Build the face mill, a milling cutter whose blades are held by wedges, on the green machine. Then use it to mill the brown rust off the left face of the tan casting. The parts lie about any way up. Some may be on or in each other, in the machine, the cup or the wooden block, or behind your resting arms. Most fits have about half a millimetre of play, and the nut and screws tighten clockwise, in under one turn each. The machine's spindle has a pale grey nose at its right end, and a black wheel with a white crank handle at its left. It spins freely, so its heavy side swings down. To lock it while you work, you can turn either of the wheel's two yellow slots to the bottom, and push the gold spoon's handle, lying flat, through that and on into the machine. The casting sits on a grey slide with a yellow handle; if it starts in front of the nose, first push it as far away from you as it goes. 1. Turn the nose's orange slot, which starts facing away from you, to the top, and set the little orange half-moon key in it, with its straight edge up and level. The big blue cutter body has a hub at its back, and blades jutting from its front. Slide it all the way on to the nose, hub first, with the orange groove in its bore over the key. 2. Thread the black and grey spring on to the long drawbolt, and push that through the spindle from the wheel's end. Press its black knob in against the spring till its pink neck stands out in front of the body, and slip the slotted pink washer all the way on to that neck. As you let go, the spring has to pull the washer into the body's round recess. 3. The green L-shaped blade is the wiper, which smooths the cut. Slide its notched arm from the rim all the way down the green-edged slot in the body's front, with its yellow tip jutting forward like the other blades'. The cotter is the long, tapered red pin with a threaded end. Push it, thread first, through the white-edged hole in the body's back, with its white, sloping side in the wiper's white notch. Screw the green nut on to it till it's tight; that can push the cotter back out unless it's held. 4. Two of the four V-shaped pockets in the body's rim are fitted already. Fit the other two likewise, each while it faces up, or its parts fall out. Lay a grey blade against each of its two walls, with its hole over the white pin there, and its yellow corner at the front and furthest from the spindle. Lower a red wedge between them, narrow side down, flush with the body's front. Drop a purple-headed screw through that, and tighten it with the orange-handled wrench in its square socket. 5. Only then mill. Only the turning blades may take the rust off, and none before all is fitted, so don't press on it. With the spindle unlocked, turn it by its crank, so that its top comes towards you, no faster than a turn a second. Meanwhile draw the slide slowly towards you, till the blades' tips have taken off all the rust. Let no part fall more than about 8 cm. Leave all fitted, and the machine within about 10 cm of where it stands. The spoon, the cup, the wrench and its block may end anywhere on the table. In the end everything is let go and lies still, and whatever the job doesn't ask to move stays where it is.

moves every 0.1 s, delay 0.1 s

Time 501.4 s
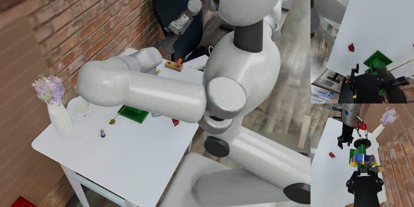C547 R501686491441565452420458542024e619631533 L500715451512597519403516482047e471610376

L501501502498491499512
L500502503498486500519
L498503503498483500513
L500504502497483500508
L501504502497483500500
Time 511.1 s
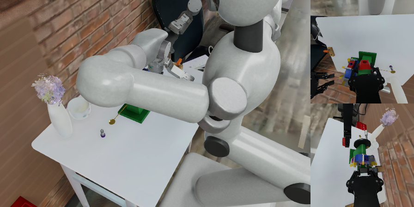C547 R501686491441565452420458542024e619631533 L500696456501596527457525413047e473603370

L482489499508515504490
L484492497508515504490
L487495494508516504490
L487498493509516504490
L489500492508515504490
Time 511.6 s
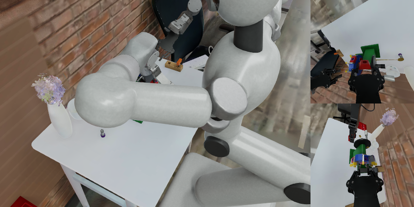C547 R501686491441565452420458542024e619631533 L491692455505591542429532438047e474605355

L491504489508514503490e504508473
L492505489509515504490
L491507486509515504490
L493508486509515504490
L493511485508514504490
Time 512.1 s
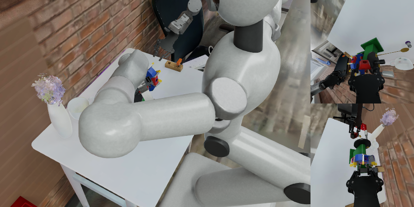C547 R501686491441565452420458542024e619631533 L487694449511583555411533468047e476612341

L495512484509514504490
L494514483509513504490
L494514483509513504490
L492514483509514504490
L489515483509513504490
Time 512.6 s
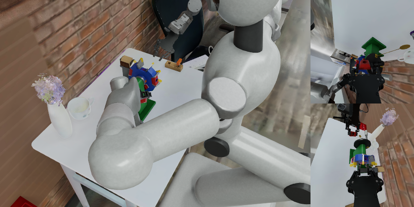C547 R501686491441565452420458542024e619631533 L485700442522574564404528501047e481619329

L489515483509512505490
L490515482509513505490
L489515482509513504490
L488516482509513504490
L489516482509513505490
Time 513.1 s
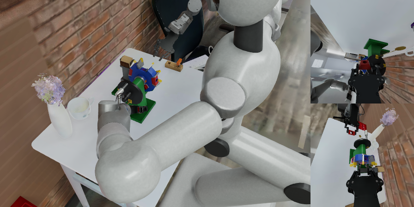C547 R501686491441565452420458542024e619631533 L482706434534563570406516531047e483624325

L489516482509513505490e500513500
L490516483509513505490e498514502
L489516484509513506490
L492517486509514506490
L492518488509514505490
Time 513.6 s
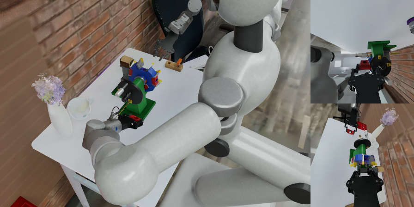C547 R501686491441565452420458542024e619631533 L480712427546555570416501555047e482629326

L498521495508512505490
L502522501506510504490
L504518504504507503490
L503513506502503502490
L503508507
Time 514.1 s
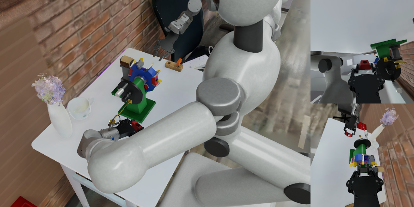C547 R501686491441565452420458542024e619631533 L482721426556549567429488569047e477635334

L502506507
L501505506
L501504505
L501504504
L501503505
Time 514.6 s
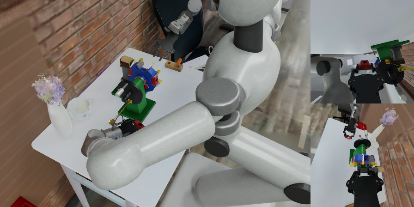C547 R501686491441565452420458542024e619631533 L484724429556549567429488569047e476636336

L502503505
L502502504
L501501503
L500500502
hold
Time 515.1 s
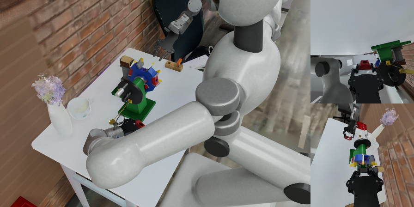C547 R501686491441565452420458542024e619632533 L484725430556549567429488569047e476637337

hold
hold
R501501491503497500514
R502501481506494501514
R503500469509490503516
R504501464510488504508
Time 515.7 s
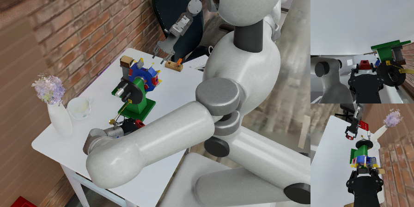C547 R502687485443568454418453532039e617632533 L484725430556549567429488569047e476637337

R503500474506491503505
R503501474507491502500
R504503468510489503500
R503500472506492502500
R502502473506491502500
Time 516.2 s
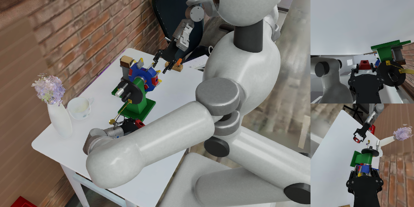C547 R503688472447572455417446512044e611635535 L484725430556549567429488569047e476637337

R501506468510488503500
R501503474506492502500
R499505475506492502500
R497511471510489503500
R495514462511486504500
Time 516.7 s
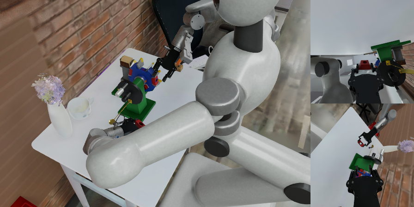C547 R503692460451577459419442488044e599640536 L484725430556549567429488569047e476637337

R493515464511486504500e453522495
R496509477506491502500e471516495
R494513478505492501500
R488520478509490502500
R492514479506492501500
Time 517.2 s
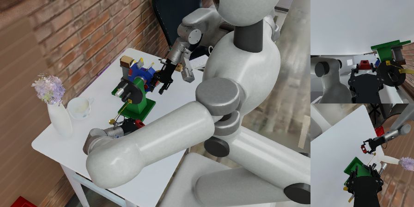C547 R498699448454581463427442464044e581647534 L484725430556549567429488569047e476637337

R491515481506492502500
R486521480509490503500
R490518481507491502500
R491515483506492502500
R490515486507493501500
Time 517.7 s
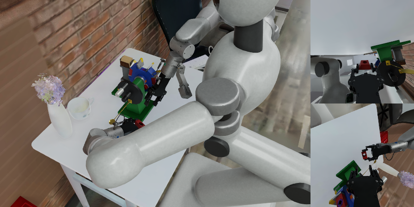C547 R494707440456583467435445448044e567650529 L484725430556549567429488569047e476637337

R491514486506494501500
R492511487505494502500e483506489
R496508491503496501500
R498507493502497500500
R497507494502497500500
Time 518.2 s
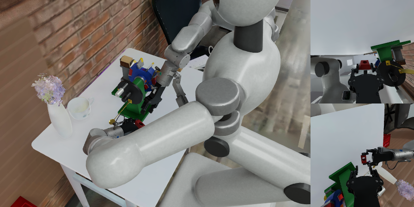C547 R490713435457585470442448438044e558651524 L484725430556549567429488569047e476637337

R497506494502498500500
R497505495502498501500
R497505496502498501500
R497505496502498500500
R497504495502498500500
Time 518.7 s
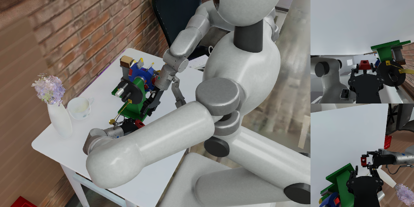C547 R489715433457586471444450434044e556652522 L484725430556549567429488569047e476637337

R497503497
R499502498
hold
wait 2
R496508497
R493514495
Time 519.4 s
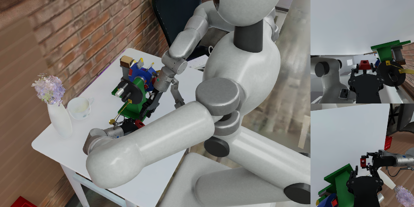C547 R487716432457586472445451433044e554652521 L484725430556549567429488569047e476637337

R494515494501500500500
R497508496
R497507496
R496508497
R497508497
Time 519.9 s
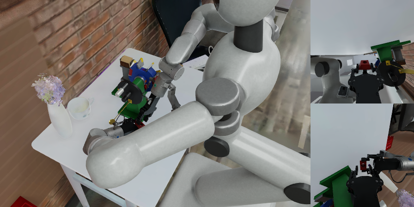C547 R485722430457586473445451432044e551654518 L484725430556549567429488569047e476637337

R498506497
R498506497
R498506497
R498506498
R498505498
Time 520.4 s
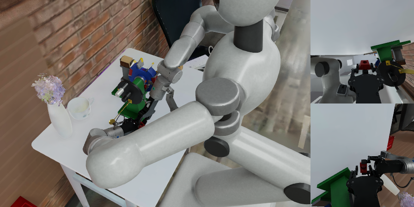C547 R483725429457586473445451432044e550656517 L484725430556549567429488569047e476637337

R499503498499500500460
R500501499499500500460
R500501500500500500468
R500500500500500500474
R500500500500500500474
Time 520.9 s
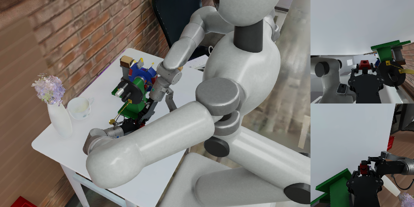C547 R483725428457586473445451432026e550656516 L484725430556549567429488569047e476637337

R500500500500500500474
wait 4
L500500500500500500518
L500500500500500500518
L500500500500500500515
hold
hold
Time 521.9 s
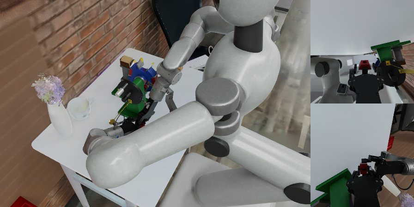C547 R483725428457586473445451432026e550656516 L484725430556549567429488569063e476636337

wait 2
L497497495
L493493491
L490491489
L490493490
L492494491
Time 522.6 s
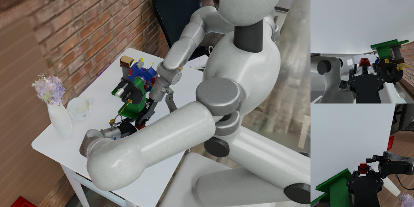C547 R483725428457586473445451432026e550656516 L482722427556549567429488569063e477635335

L493495493
L494496494
L495497495
L496497495
L496497495
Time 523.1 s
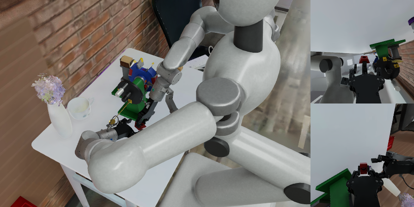C547 R483725428457586473445451432026e550656516 L480720424556549567429488569063e478634333

L495497495
L496498496
L498499498
hold
hold
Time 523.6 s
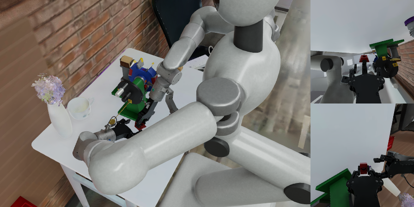C547 R483725428457586473445451432026e551655517 L478719423556549567429487569063e478634333

hold
R506488504
R512476508
R514461517502499499490
R514454524504497497490
R510449529506496496490
R508450531507496495490
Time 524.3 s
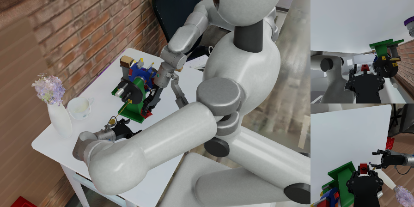C547 R491708437464590476445459428026e554645523 L478719423556549567429487569063e478634333

R503453535507496495490
R500456540508496494490e508451511
R495461546509496493490e508450509
R490463552510496494490
R490472545508497495490
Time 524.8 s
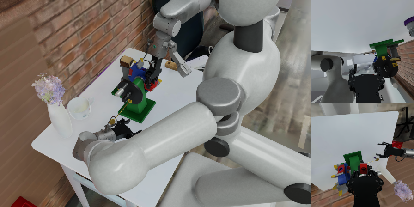C547 R494689455479596485447475419026e557627528 L478719423556549567429487569063e478634333

R490479538507498496490e507457499
R492481536507498495490e506455495
R493486525505499498490
R492488524505498498490
R494490530505497495490e501471491
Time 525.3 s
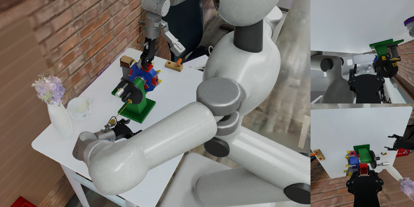C547 R491681471488599494450489414026e560611527 L478719423556549567429487569063e478634333

R490487534506498495490
R492489523505499498490
R494504513503499499490
R497516509e496490493
R498519507501499498490e496487492
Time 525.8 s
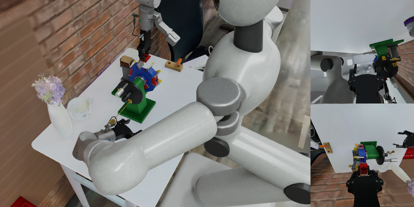C547 R488679483494600500453497412026e559602524 L478719423556549567429488569063e478634333

R498512508
R497510506
R499510504501500499490e496490493
R500506502e497484489
R499502502
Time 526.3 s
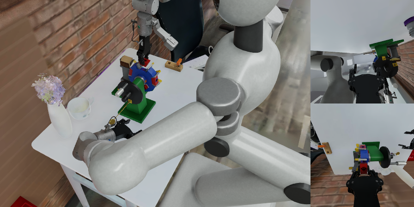C547 R487686485496600501454499411026e558599521 L478719423556549567429488569063e478634333

R498504500
R499507499e497490492
R499507499e496488490
R498504501
R499503500
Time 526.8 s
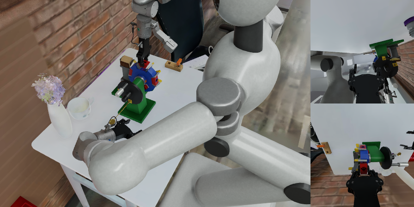C547 R487688485496600502454500411026e556594517 L478719423556549567429488569063e478634333

R500502500
Re499495496
Re499495496
hold
hold
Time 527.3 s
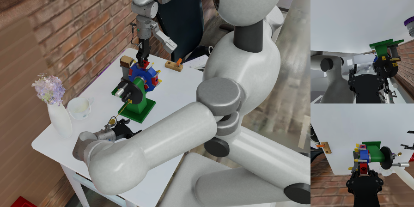C547 R487689485496600502454500411026e556593516 L478719423556549567429488569063e478634333

hold
R500503500
R500505500
R500506500
R499507499
R499507499
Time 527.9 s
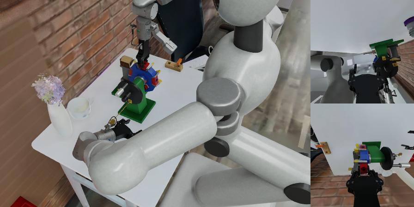C547 R486690485496600502454500411026e555594516 L478719423556549567429488569063e478634333

R500506500
R499505501
R499504500
R499504500
R499503500
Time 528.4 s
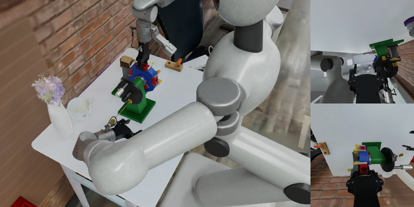C547 R486692485496600502454500411026e554594516 L478719423556549567429488569063e478634333

R499503500
R500500500
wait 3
R500500500500500500514
R500500500500500500508
R500500500500500500506
hold
hold
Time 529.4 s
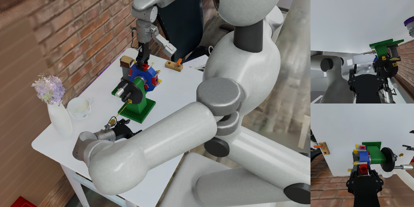C547 R486693485496600502454500411034e555594516 L478719423556549567429488569063e478634333

hold
R500493500
R500486500
R500476500
R500469500
R498479501
R497492502e503493497
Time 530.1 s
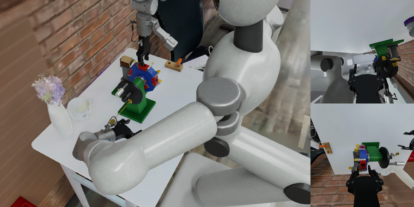C547 R487683484496600502454500411034e557591515 L478719423556549567429488569063e478634333

R499499502e501496497
R499499502
hold
hold
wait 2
L491495493499499500475
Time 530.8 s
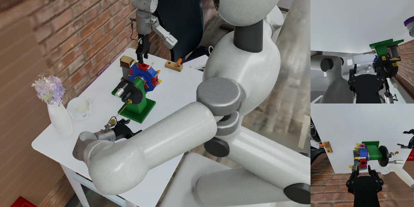C547 R487683485496600502454500411034e557589514 L478719423556549567429488569063e478633332

L482491486498498500475
L471490483496496502484
L467491483495495502500
L469491486496496501500
L467498491496495502500
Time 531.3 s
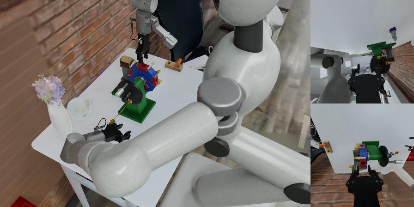C547 R487683485496600502454500411034e557589514 L466715415552554566425492566040e479631331

L463503495494494502500
L467504497494495502500
L470510505494495502500
L471517510494494502500
L475518511494494502500
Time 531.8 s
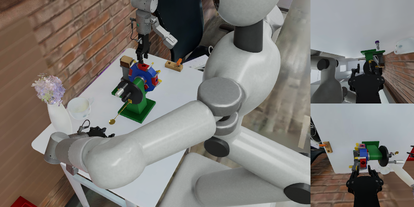C547 R487683485496600502454500411034e557589514 L450719415544563565419496559040e476632337

L478519512495494501500
L481518513495495501500
L484517511496497501500
L486513510497497501500
L492509506498498501500
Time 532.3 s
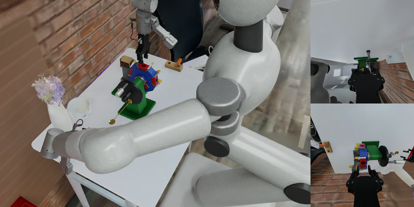C547 R487683485496600502454500411034e557589514 L442727419538568563415499552040e472635346

L494506506498498500500
L493507506
L495507507499499501500
L496506505
L497505504499499500500
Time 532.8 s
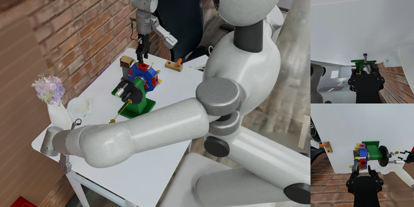C547 R487683485496600502454500411034e557589514 L439731422535570562413500550040e471638350

L497505504
L497504504499499500500
L496504504
L497503503
L499501502
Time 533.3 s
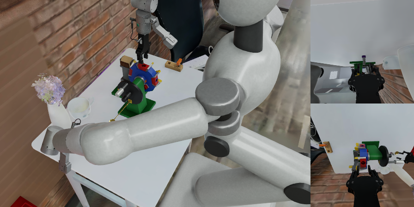C547 R487683485496600502454500411034e557589514 L437733423535571561413501549040e471639353

hold
hold
hold
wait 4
L504506507
L508511511
